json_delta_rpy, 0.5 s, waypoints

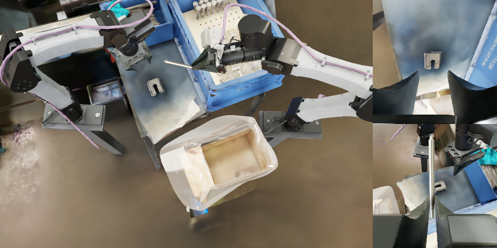R 85 -37 266, -8 95 -30, 99 11 9, 8. L 160 148 121, 26 -6 -96, 46 -87 18, 51. Camera -294 -30 1024, 26 1 -97, 4 -100 0

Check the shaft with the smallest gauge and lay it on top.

{"right": {"position": {"x": -11.7, "y": 110.6, "z": -47.1}, "rotation": {"roll": -12.1, "pitch": 1.3, "yaw": -7.7}, "grip": 0.00}, "left": {"position": {"x": 41.4, "y": 87.9, "z": 68.9}, "rotation": {"roll": -6.9, "pitch": -2.4, "yaw": -2.7}}}
